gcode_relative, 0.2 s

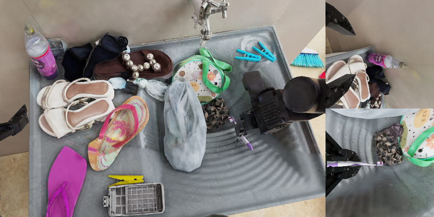R 347 -321 -68, 4 1 -100, 0 -100 -1, 10. L 481 336 135, 79 -21 -57, -26 -97 -1, 103. Camera 155 -17 769, 36 -6 -93, -18 -98 0

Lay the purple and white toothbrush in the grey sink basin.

T1 G91 G1 X-0.5 Y0.7 Z-4.2 A0.0 B0.0 C0.0 S0.0
